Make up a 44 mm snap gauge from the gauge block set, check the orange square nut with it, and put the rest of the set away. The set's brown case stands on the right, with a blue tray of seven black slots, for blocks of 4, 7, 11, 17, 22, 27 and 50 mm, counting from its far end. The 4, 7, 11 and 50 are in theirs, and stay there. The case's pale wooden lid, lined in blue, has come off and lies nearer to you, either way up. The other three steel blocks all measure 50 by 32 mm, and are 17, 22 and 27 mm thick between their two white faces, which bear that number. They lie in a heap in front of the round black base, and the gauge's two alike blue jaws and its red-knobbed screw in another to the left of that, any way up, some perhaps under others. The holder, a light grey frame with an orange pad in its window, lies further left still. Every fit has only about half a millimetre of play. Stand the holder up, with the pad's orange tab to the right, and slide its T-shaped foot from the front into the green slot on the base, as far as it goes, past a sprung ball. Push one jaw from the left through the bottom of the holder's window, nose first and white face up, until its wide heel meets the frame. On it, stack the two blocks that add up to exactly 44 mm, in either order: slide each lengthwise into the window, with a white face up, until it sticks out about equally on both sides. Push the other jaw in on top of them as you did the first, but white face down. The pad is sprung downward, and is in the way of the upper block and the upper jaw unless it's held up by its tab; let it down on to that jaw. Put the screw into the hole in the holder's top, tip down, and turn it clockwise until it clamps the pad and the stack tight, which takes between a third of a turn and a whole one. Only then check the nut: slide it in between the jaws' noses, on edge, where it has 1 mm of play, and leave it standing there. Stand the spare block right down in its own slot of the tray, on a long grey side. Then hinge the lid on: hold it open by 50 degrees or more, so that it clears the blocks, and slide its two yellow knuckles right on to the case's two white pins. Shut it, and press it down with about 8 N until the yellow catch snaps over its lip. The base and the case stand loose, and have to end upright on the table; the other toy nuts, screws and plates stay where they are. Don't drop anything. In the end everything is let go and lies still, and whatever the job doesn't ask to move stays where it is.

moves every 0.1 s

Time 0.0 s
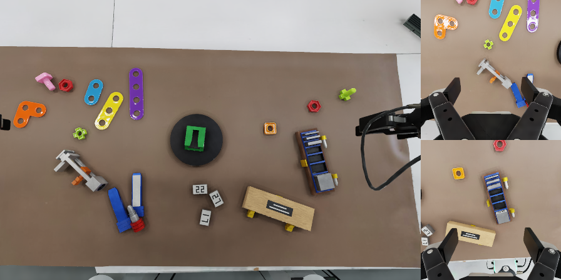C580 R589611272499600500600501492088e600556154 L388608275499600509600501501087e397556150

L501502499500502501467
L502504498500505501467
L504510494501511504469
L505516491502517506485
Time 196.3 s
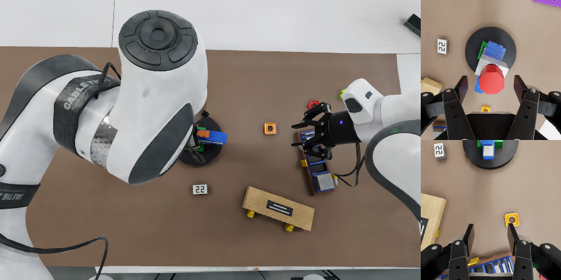C580 R559643277456590501509504600049e599557159 L488631281500600500476500597069e428573178

hold
L501501501
L502501502500501500460
L501501502500501500460
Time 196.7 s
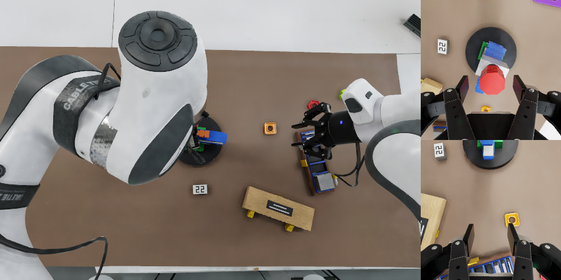C580 R559643277456590501509504600049e599557159 L488631281500600500476500597060e428573178

L501500502500500500460
L501500502500500500460
L501500502500500500463
L502501501500500500463
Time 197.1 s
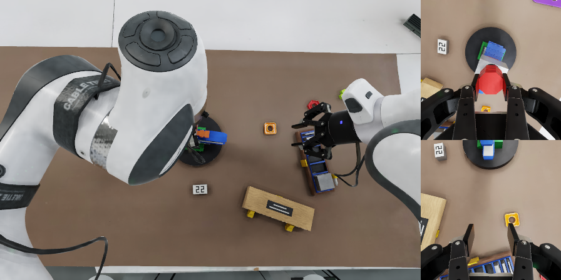C580 R559643277456590501509504600049e599557159 L488631281500600500476500597036e428573178

L502500501500500500463
L502500501
L502500501
L502500501
L502500501
L502500501
L502500501
L502500501
L502500501
L501500501
L501500501
hold
L501507501499516500490
L501513501498531501490
L501513501498543501490
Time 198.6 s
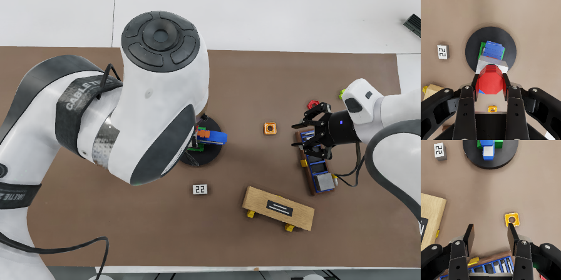C580 R559643277456590501509504600049e599557159 L488631281499600500493500600036e428573178

L500513501498548500490
L500513501497551500490
L500513501497552500490
L500513500498552500490
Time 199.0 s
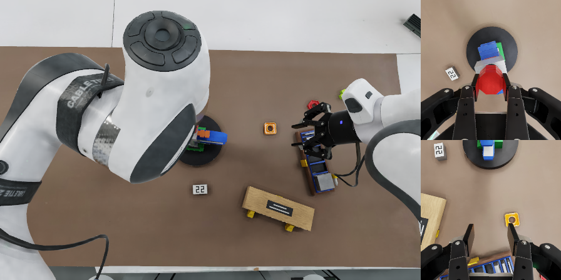C580 R559643277456590501509504600049e599557159 L488632281499600500543500590036e427573179

L500513500498552500490
L500513500498552500490
L500513499498552500490
L500513499498552500490
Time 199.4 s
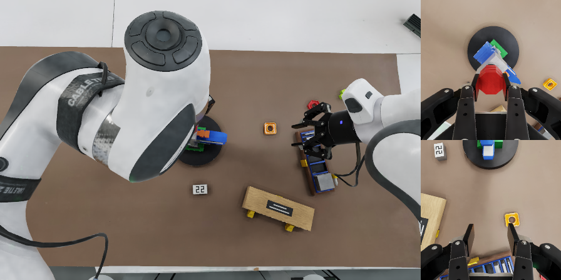C580 R559643277456590501509504600049e599557159 L488632282499600500583501555036e427573180

L501513499497552500490
L501513499497552499490
L501513498497552499490
L500513498498552500490
